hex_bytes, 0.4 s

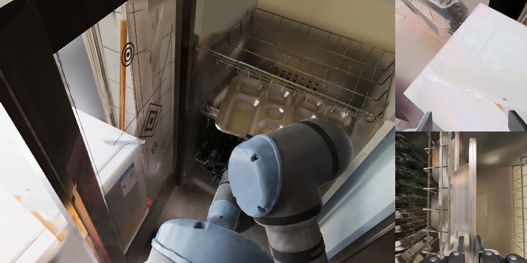R 221 685 581, 35 9 93, 3 -100 8, 15. L -466 407 279, -9 88 47, 99 1 16, 87. Camera 1019, 6 75 66, 100 -8 0

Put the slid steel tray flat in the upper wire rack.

8097FC9267FA8357FE724800800800800800800017
